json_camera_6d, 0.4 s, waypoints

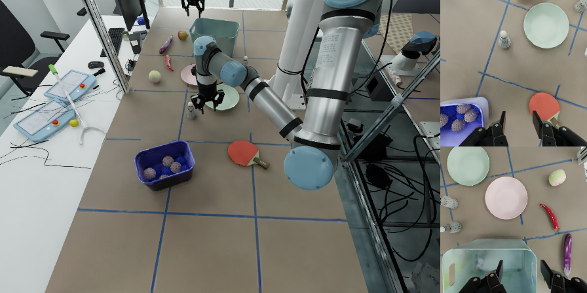R -162 -816 1394, -2 57 82, -98 -19 11, 70. L -51 -162 987, -1 54 84, 96 -24 16, 52. Camera 988, 1 -58 -82
{"right": {"position": [-0.162, -0.816, 1.394], "rotation": [-0.219, 0.801, -0.558, -0.976, -0.188, 0.112], "gripper": 0.070}, "left": {"position": [-0.051, -0.162, 0.987], "rotation": [-0.284, -0.811, 0.512, 0.959, -0.237, 0.157], "gripper": 0.052}}

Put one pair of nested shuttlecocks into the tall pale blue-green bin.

{"right": {"position": [-0.162, -0.816, 1.394], "rotation": [-0.219, 0.800, -0.559, -0.976, -0.188, 0.113], "gripper": 0.070}, "left": {"position": [-0.031, -0.143, 0.946], "rotation": [-0.354, -0.766, 0.536, 0.935, -0.282, 0.215], "gripper": 0.052}}
